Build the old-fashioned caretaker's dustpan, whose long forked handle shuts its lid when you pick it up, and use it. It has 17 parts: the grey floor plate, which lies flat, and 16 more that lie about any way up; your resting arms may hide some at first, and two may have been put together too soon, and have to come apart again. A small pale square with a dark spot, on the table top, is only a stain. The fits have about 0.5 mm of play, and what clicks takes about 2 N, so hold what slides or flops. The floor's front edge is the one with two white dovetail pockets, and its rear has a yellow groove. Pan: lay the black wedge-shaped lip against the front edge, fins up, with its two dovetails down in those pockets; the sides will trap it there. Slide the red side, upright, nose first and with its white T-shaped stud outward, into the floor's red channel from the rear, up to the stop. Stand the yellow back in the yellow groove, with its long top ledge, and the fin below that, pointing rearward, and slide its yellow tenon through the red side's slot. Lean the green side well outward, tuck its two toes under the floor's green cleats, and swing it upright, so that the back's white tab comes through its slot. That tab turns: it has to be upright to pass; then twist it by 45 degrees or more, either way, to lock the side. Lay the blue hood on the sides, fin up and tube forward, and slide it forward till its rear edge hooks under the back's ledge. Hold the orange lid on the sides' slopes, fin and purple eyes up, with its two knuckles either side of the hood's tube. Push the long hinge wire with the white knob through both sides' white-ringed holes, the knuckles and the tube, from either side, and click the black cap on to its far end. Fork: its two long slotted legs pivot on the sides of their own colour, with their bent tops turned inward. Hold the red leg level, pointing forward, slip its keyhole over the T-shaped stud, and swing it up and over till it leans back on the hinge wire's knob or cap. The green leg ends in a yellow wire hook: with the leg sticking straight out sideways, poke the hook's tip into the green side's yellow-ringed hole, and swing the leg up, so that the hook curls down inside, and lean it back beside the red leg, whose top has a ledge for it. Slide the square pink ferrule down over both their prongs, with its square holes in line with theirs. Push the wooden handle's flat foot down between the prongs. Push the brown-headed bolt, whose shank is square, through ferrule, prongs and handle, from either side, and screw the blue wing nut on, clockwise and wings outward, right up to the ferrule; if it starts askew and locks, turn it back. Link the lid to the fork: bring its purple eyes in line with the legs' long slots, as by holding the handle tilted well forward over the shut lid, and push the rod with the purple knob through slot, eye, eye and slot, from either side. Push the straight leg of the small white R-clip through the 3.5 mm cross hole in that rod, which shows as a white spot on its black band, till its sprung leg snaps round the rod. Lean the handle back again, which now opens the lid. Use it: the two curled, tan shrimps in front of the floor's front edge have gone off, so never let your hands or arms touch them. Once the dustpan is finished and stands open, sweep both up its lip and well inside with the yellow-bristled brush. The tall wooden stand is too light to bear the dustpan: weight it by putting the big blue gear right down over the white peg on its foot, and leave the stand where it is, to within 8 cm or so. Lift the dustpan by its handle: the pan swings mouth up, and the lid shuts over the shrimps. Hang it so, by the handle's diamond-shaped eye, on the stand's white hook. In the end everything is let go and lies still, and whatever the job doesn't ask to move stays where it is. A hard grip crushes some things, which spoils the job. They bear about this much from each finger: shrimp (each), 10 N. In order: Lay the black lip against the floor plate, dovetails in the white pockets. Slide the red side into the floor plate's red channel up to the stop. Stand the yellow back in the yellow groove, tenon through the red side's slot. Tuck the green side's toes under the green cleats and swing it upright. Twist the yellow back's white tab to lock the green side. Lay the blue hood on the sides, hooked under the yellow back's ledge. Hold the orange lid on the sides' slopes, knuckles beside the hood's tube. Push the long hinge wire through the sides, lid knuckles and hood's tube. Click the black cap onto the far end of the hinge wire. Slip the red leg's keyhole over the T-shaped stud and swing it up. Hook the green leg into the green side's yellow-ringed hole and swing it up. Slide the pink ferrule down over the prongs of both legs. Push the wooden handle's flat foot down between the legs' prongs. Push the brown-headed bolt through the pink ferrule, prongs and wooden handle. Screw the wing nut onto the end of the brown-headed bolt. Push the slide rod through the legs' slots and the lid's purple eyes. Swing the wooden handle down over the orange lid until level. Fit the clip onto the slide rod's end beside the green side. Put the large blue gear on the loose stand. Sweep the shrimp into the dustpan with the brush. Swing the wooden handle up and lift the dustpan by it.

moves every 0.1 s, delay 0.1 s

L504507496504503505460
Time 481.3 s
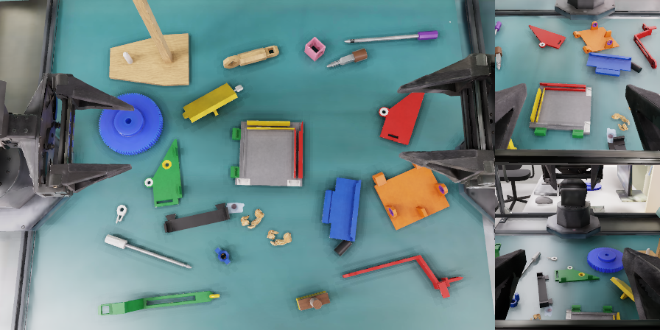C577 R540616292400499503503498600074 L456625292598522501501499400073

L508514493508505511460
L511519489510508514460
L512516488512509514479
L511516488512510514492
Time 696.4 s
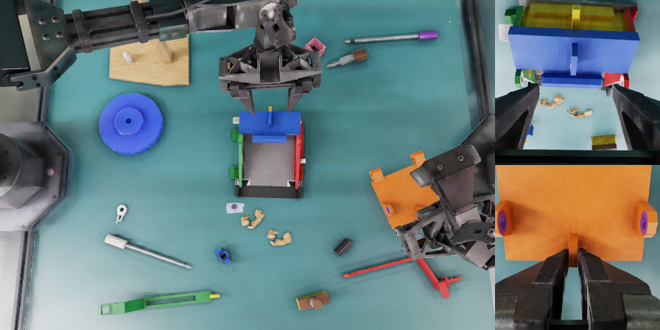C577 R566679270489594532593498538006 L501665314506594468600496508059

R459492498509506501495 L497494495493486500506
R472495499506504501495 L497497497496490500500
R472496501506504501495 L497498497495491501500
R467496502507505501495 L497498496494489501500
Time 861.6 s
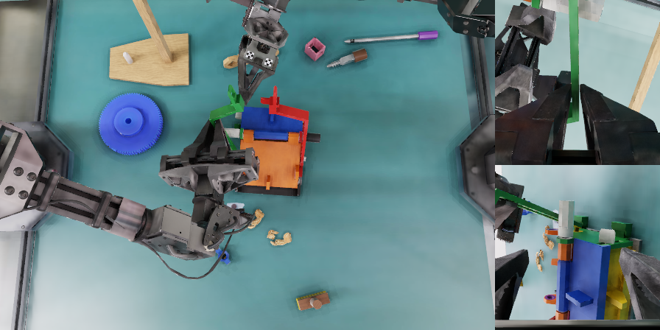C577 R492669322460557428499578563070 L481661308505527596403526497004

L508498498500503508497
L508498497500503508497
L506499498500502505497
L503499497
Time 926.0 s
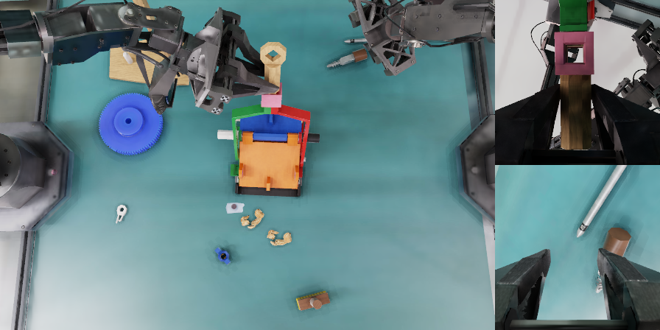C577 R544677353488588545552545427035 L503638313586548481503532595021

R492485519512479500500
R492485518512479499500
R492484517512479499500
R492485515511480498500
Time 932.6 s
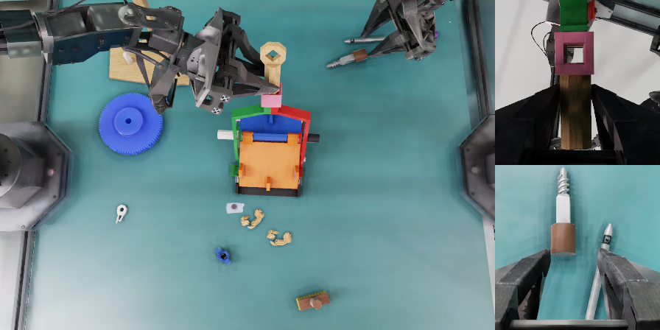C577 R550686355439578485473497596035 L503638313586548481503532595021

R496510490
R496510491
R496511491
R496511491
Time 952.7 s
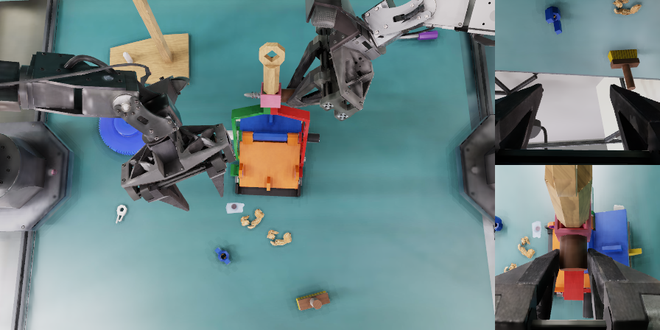C577 R510647312429568481505532595019 L474653273527587459594485529049

L497515485512522500500
L497515485512522500500
L497515485513522500500
L498514486513522500500
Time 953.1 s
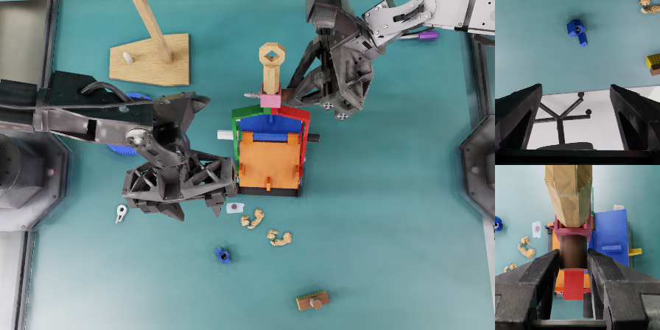C577 R510647312429568481505532595019 L473657269518592464598483507049

L499514487512523500500
L500514488512523500500
L501514488512522499500
L502514487512522499500
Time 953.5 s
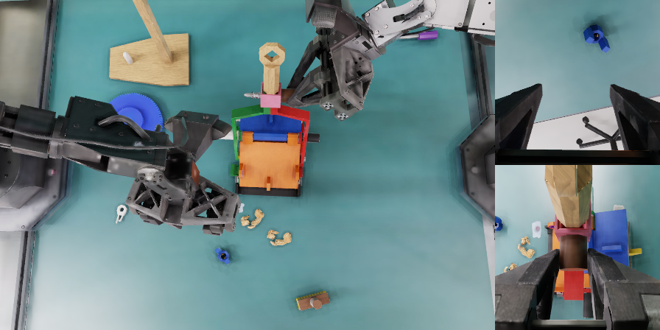C577 R510647312429568481505532595019 L471662264509596473597485480049

L503514487512523499500
L504515487511523500500
L506515487511523499500
L509517487511523499500
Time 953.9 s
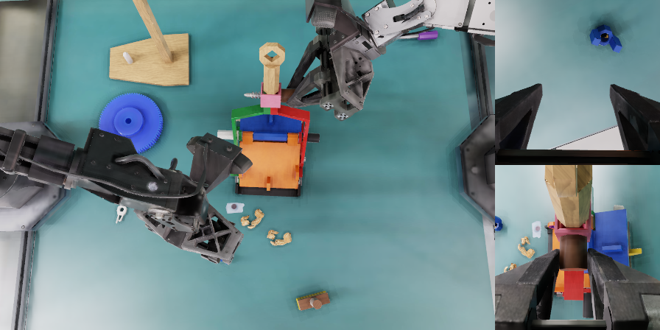C577 R510647312429568481505532595019 L472667260503599484589490455049

L511517488511521499500
L510512491508515499500
L510510494506511499500
L511509496504509499500
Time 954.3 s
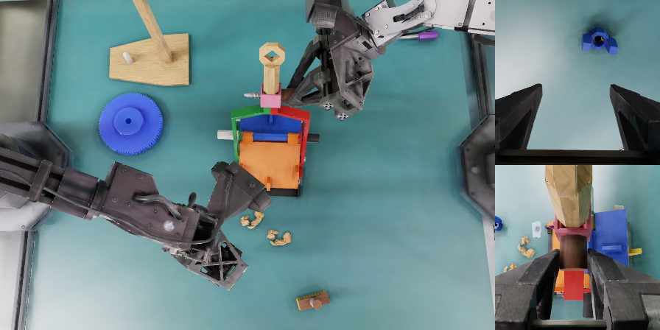C577 R510647312429568481505532595019 L474672257501600494578496438049

L511508496503508499500
L510506496503507499500
L510505495503506498500
L509505496503506498500
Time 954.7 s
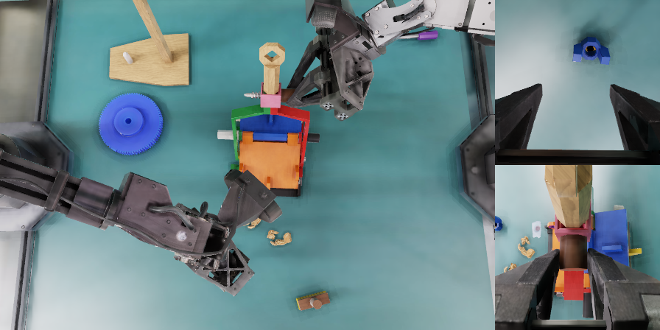C577 R510647312429568481505532595019 L477674256500600497574498433049

L509506496502506499500
L508505496502506499500
L507503497502505498500
L505501498502504498500
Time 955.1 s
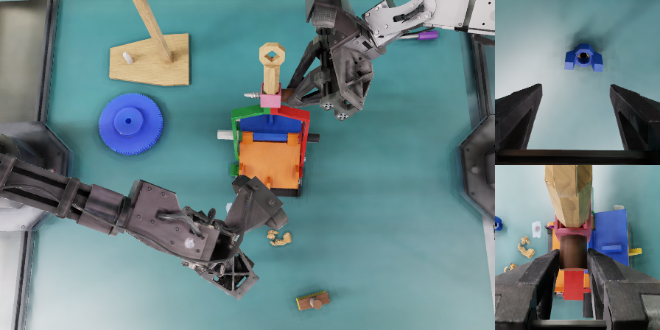C577 R510647312429568481505532595019 L478676256500600498572499431049

L504499498501503498500
L504499498501503499500
L504499497501503499500
L503499498501503499500
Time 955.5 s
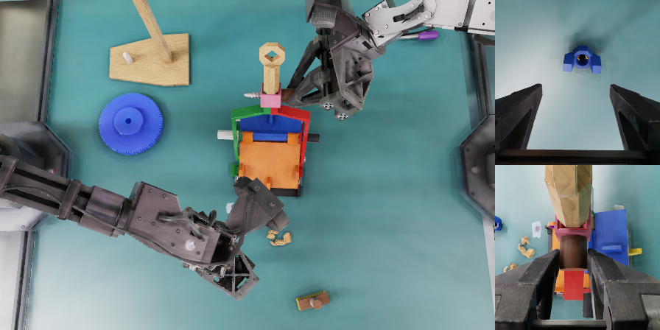C577 R510647312429568481505532595019 L479677255500600499571499430049

L502500498
hold
hold
hold
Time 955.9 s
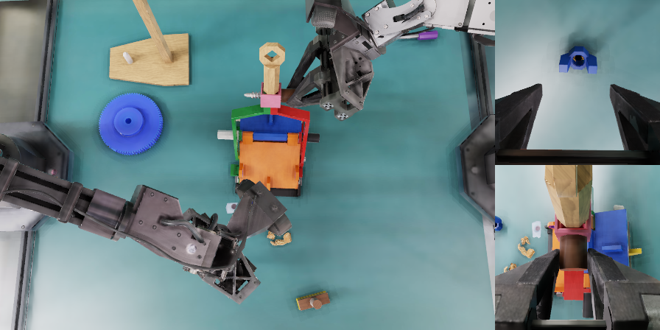C577 R510647312429568481505532595019 L479677255501600500570499428049

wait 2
L500508500499501499500
L500515499
L498515501500501500500
L496516501
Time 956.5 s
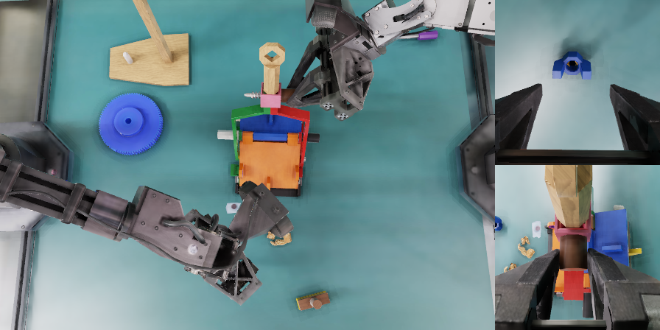C577 R510647312429568481505532595019 L480679254503600499569497427049

L496515501500501501500
L495514501
L495513502
L495513502
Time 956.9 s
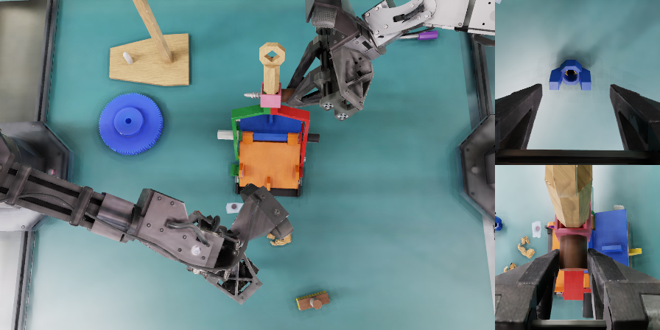C577 R510647312429568481505532595019 L481683254503600499568497427049

L495511502
L495511502
L495511502
L495511502
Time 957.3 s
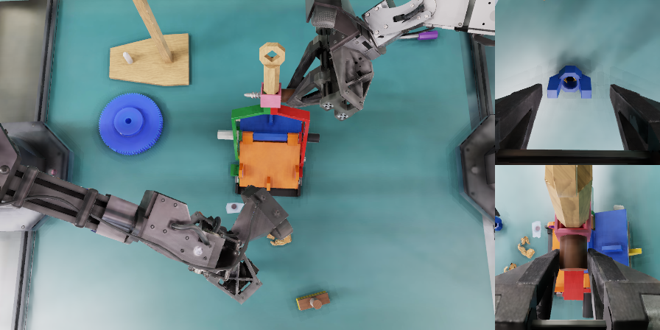C577 R510647312429568481505532595019 L481686254503600499568497427049

L495508502
L495505502
L496504502
L495504502
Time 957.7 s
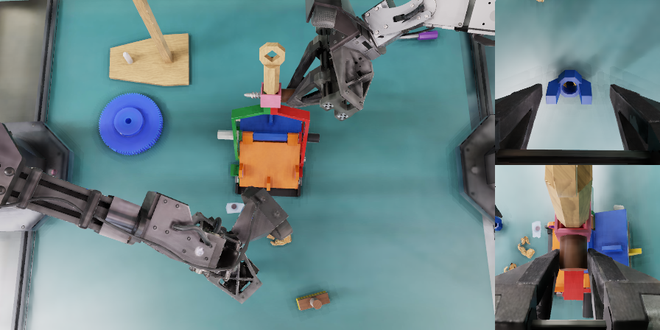C577 R510647312429568481505532595019 L481687254503600499568497427049

L495503502
L496502502
L498501501
hold
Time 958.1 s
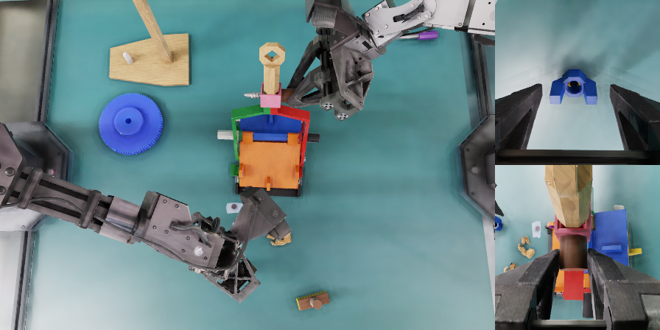C577 R510647312429568481505532595019 L480688254502600499568498427049

hold
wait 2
L500500500500501500460
L500500500500501500460
L500500500500500500465
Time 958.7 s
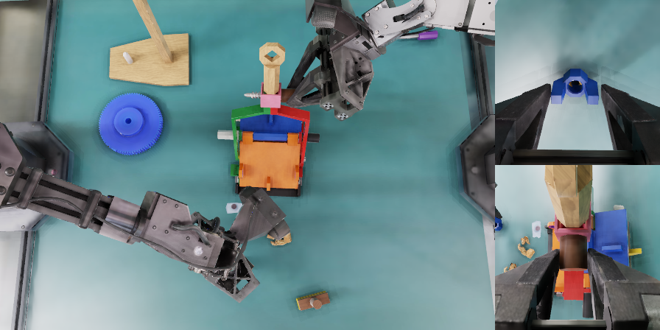C577 R510647312429568481505532595019 L479688255502600499568498426032

L500500500500500500469
L500500500500500500470
L500500500500500500470
L500491500
L500483500
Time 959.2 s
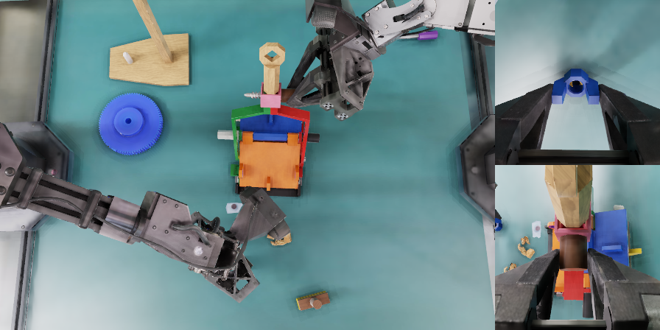C577 R510647312429568481505532595019 L479688255502600499568498426032

L501475500
L504468498
L506474498
L506483498499499497490
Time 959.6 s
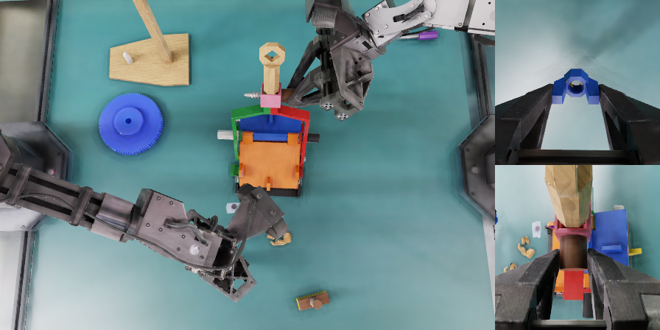C577 R510647312429568481505532595019 L478683255499600500568500426032

L506489498
L506491497
L506491497
L506491498
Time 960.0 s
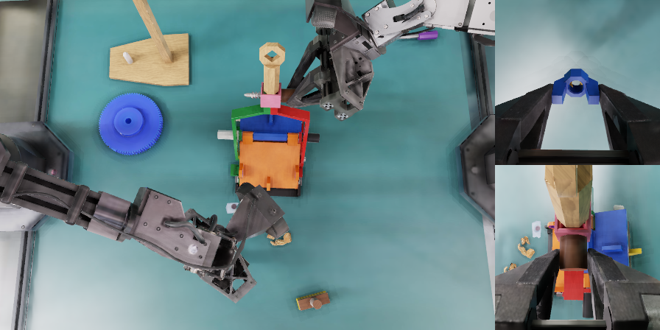C577 R510647312429568481505532595019 L478681255500600500568500426032

L505492499
L503496499
L502498500
hold
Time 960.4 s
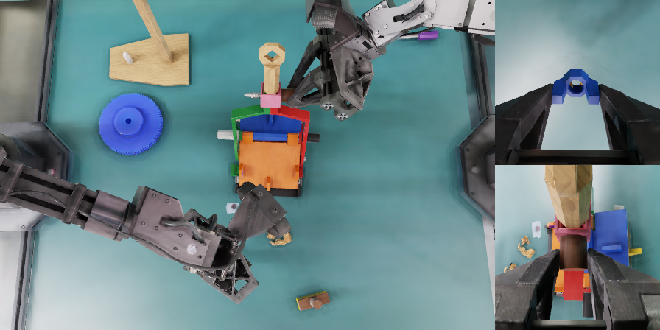C577 R510647312429568481505532595019 L479680255502600499568498427032

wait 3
L503489506499496495490
L506478512498493490490
L507471520497489485490
L507471526496487484490
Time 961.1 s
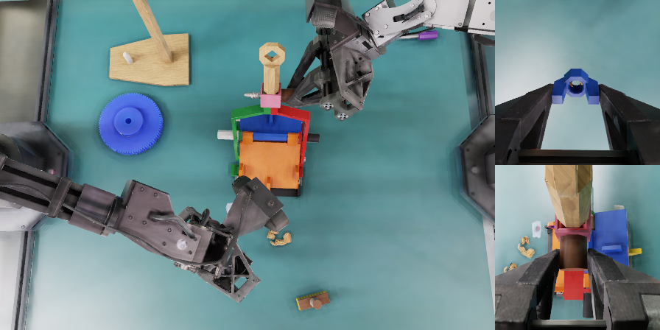C577 R510647312429568481505532595019 L481674256511599497571490431032

L505471528496487484490
L504472527496487484490
L502473526496487485490
L501475526495487485490
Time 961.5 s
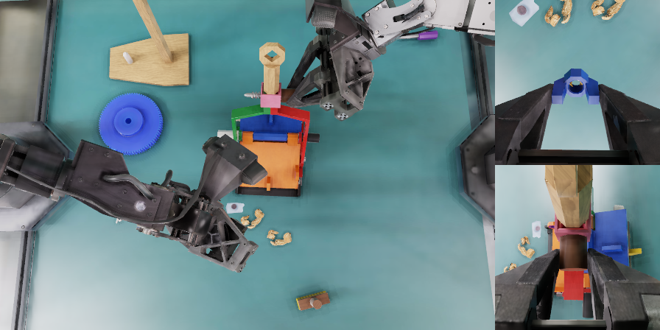C577 R510647312429568481505532595019 L484661264533594495578470444032

L500477527495487484490
L500477527495487484490
L499479527495488485490
L498480526495488485490
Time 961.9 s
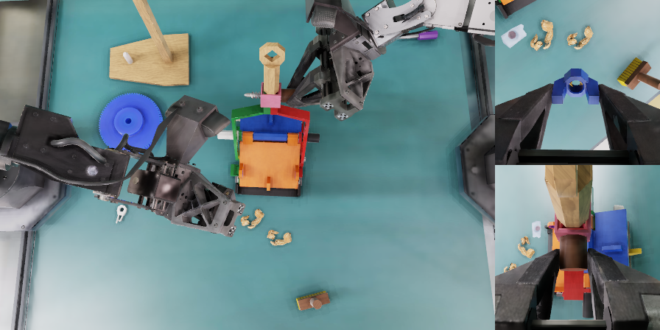C577 R510647312429568481505532595019 L484648274556583496576447463032

L497483527495488485490
L497483526494489485490
L497484525494489485490
L496485525493489485490
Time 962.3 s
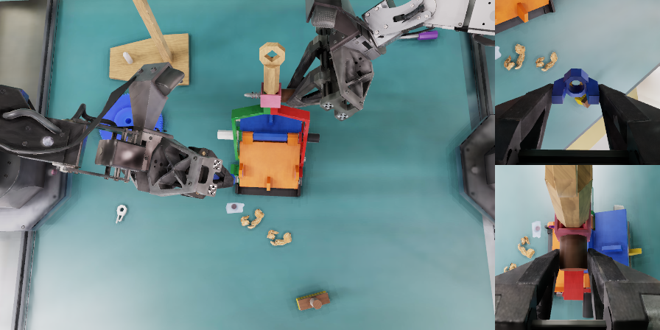C577 R510647312429568481505532595019 L484640281570571499569431478032

L495487524493489485490
L495488524493490485490
L495490523492491485490
L495491523492491485490
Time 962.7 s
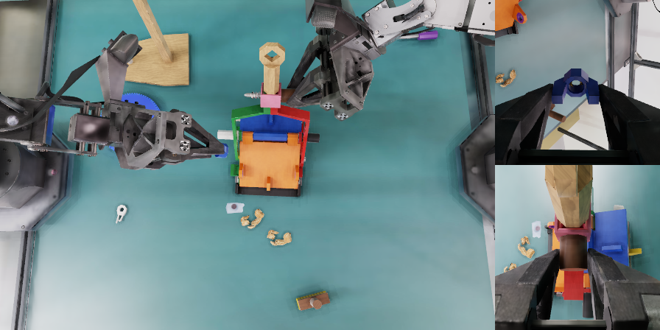C577 R510647312429568481505532595019 L482631289584554503554416494032

L495493521491491485490
L495495520490492485490
L496497519490493486490
L497499519488493486490
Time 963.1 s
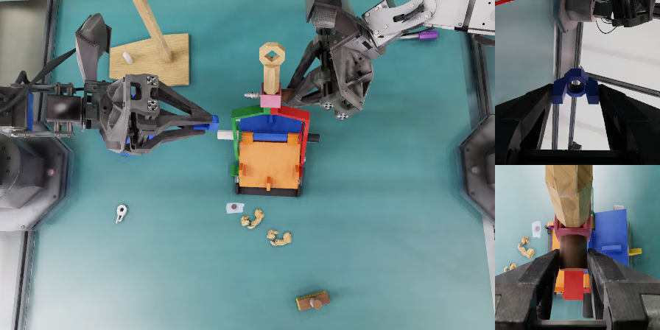C577 R510647312429568481505532595019 L480625296593535508534406511032

L498503517487495487490
L498506516487497487490
L499510515487499489490
L501514513485500489490
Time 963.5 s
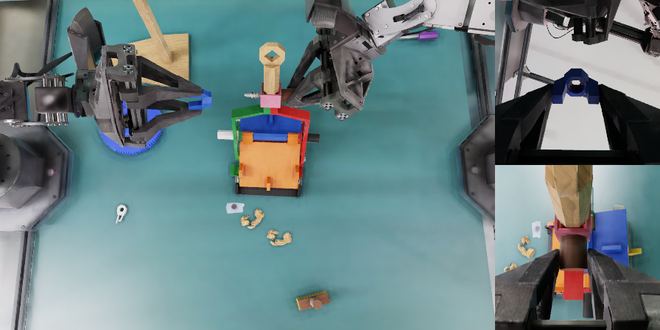C577 R510647312429568481505532595019 L478621302598516510512406530032

L503522512483501492490
L505525512481502493490
L506530511480503496490
L506533511480503497490
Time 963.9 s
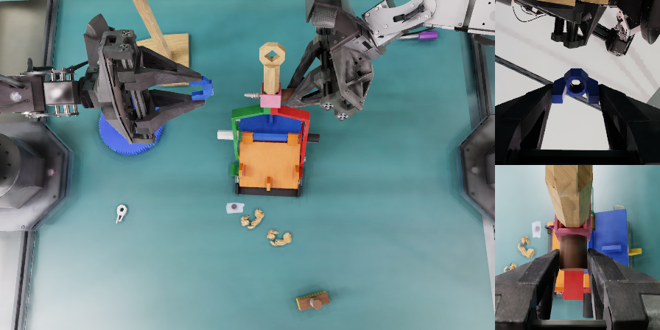C577 R510647312429568481505532595019 L479623306600503507499414551032

L506537510479504499490
L506539510478504500490
L505539510479504501490
L504537509482503502490
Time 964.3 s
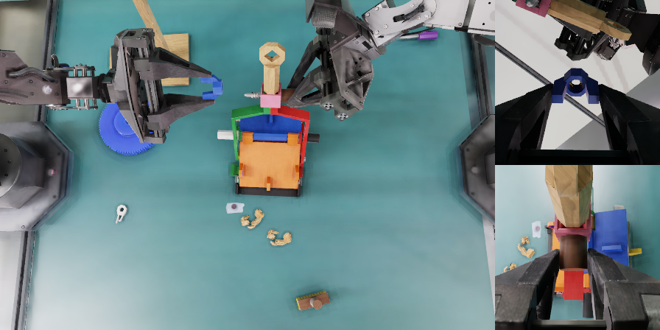C577 R510647312429568481505532595019 L482632309600499501498431573032

L502533507484503502490
L501525504490501503490
L500522504492501503490
L500521503492501503490
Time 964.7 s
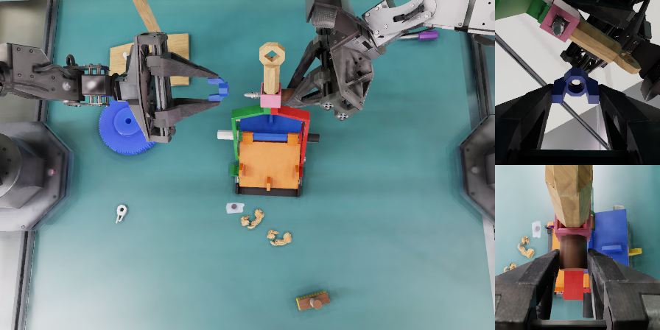C577 R510647312429568481505532595020 L483638310600499498501441581032

L500521505492500502490
L501520505492500502490
L501520503492501502490
L501519504493500502490
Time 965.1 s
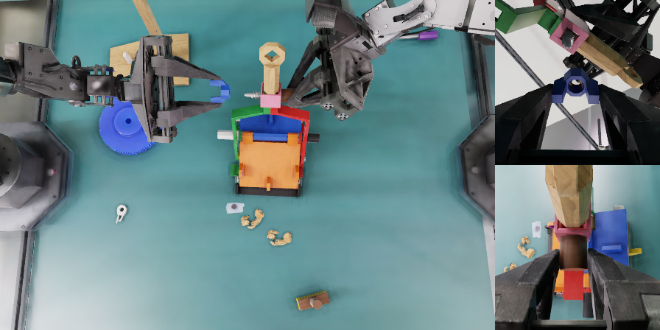C577 R510647312429568481505532595020 L483641311600499497502447585032

L501517505493500502490
L500514504495500502490
L500512503497500502490
L500510502
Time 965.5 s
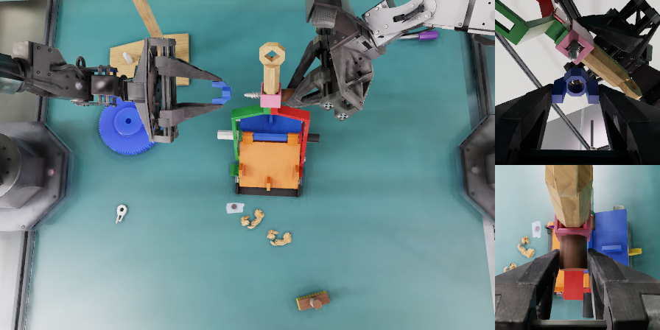C577 R510647312429568481505532595020 L483644312600499497503452588032

L500509502
L500509502
L500509502
L500507502
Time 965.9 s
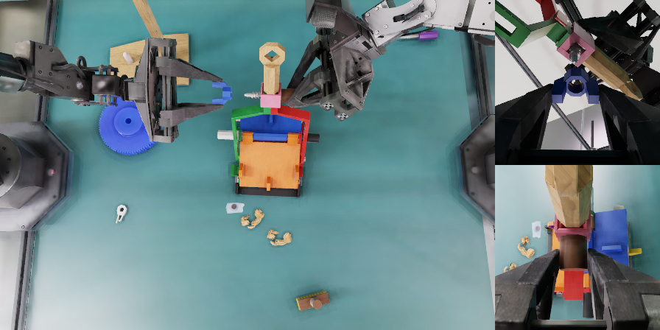C577 R510647312429568481505532595020 L483644312600500496503452588032

L499505501
L499502501
hold
hold
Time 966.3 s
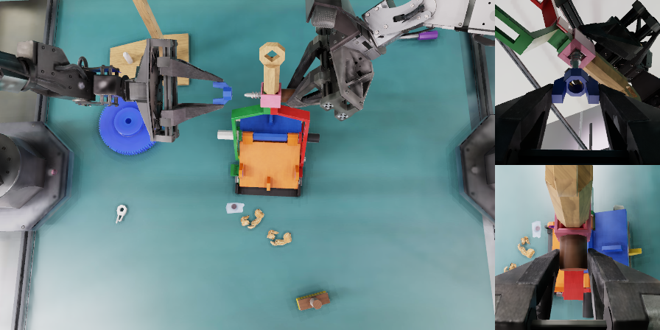C577 R510647312429568481505532595020 L483646312600501497503454589032

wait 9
L503500500
L507498499500499499490
L508498498
L510496497
L511496497
L511495497
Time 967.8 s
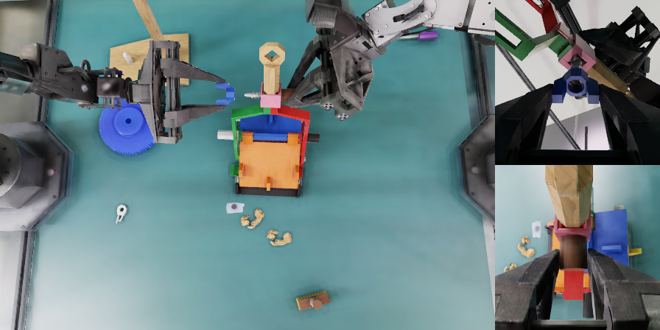C577 R510647312429568481505532595020 L484646312600501499502455589032

L509495497
L506495498
L504496499
L504496499
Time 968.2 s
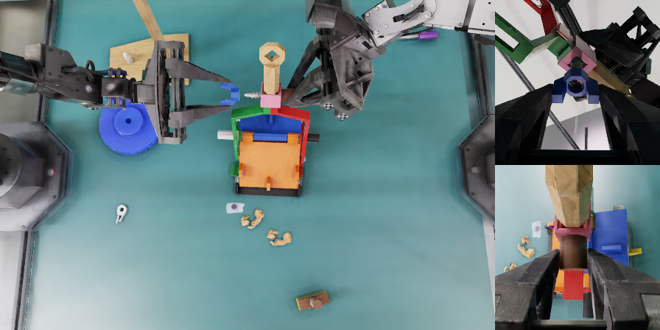C577 R510647312429568481505532595020 L486646312600501499502455589032

L504496499
L504496499
L503497498
L501498499
L501499499
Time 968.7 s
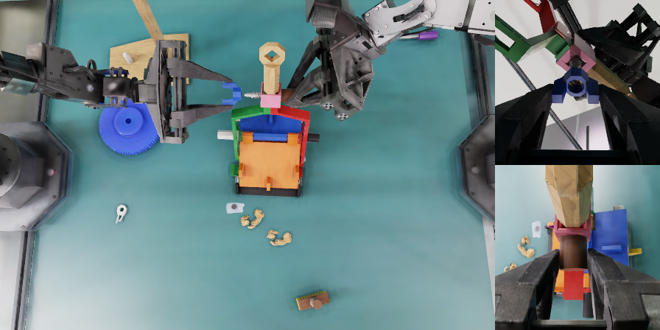C577 R510647312429568481505532595020 L487645312600500498502454589032

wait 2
L503500499
L506499499
L506499499
L506500500
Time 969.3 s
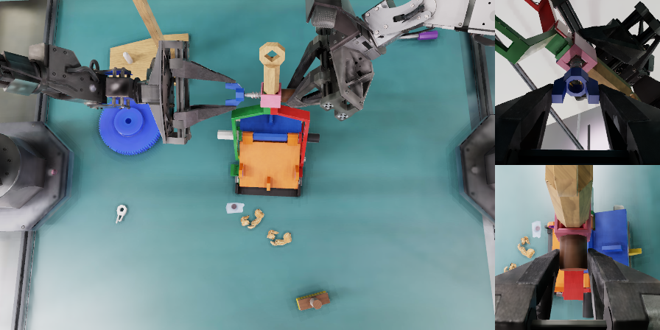C577 R510647312429568481505532595020 L488645311600500498502454589032

L507500500
L505501500
L506501500
L507501501
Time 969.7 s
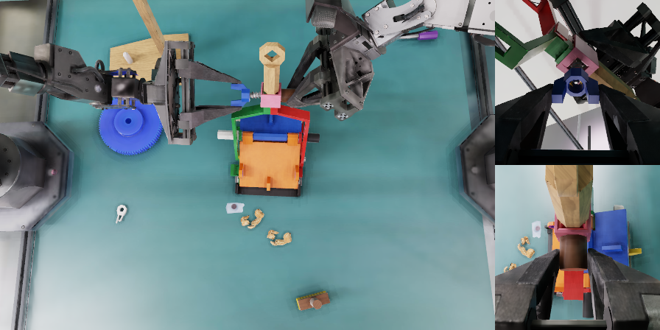C577 R510647312429568481505532595020 L490645311600500498502454589032

L505500500
L502500501
hold
hold
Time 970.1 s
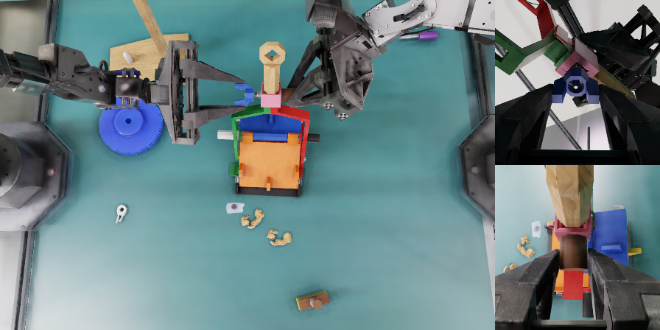C577 R511647312429568481505532595020 L491645311600500498502454589032

L501500500507499499490
L501500500513499499490
L502500499528499499490
L502500499540499498490
L502500498550499498490
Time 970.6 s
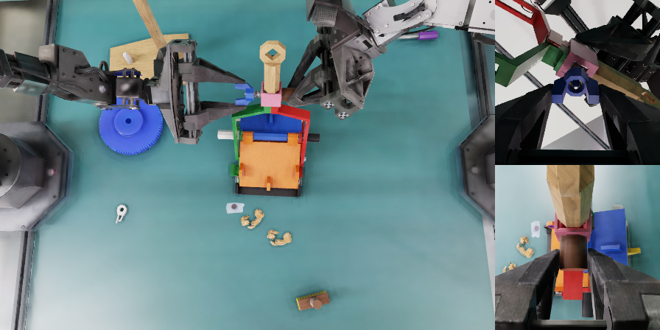C577 R511647313429568481505532595020 L491646312600499499500432574032

L502500498556500498490
L502500499559499497490
L502500499559500497490
L502500499559499497490
